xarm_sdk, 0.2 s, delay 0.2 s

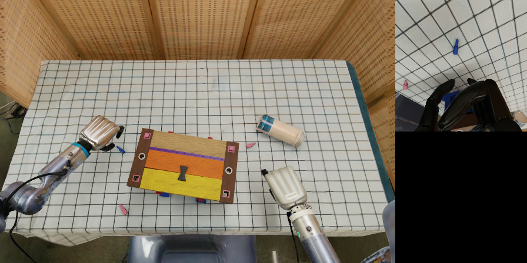R 321 -246 129, 6 32 -94, 92 34 18, 21, tips -21 100 106, -40 120 134, -40 85 90, -52 87 72, -66 87 59. L 467 257 108, -9 -31 -95, 89 -46 7, 22, tips 15 97 108, 39 117 135, 33 85 81, 45 87 64, 61 89 53. Camera 204 -32 850, 37 1 -93, 1 -100 -1
right.set_servo_cartesian([320.9, -245.7, 129.1, 169.5, -16.1, 113.1])
right.set_gripper_position(172)
right.move_thumb(-20.7, 100.3, 106.4)
right.move_index(-40.2, 120.4, 134.0)
right.move_middle(-40.3, 85.2, 89.6)
right.move_ring(-51.6, 86.5, 72.3)
right.move_little(-66.0, 87.0, 59.2)
left.set_servo_cartesian([466.8, 257.0, 108.1, 176.0, 18.3, 61.3])
left.set_gripper_position(177)
left.move_thumb(14.7, 96.9, 107.6)
left.move_index(39.2, 117.2, 135.2)
left.move_middle(33.1, 85.0, 81.5)
left.move_ring(44.6, 86.8, 64.1)
left.move_little(60.6, 88.6, 53.3)

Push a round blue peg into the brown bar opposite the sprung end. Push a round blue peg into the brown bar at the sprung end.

right.set_servo_cartesian([284.9, -284.6, 100.6, 170.7, -0.7, 120.2])
right.set_gripper_position(230)
right.move_thumb(-20.5, 100.5, 105.8)
right.move_index(-40.1, 119.5, 133.7)
left.set_servo_cartesian([463.3, 264.9, 83.9, 177.8, 3.2, 58.2])
left.set_gripper_position(227)
left.move_thumb(14.5, 97.1, 107.0)
left.move_index(39.1, 116.4, 134.9)
left.move_ring(44.5, 86.8, 64.0)
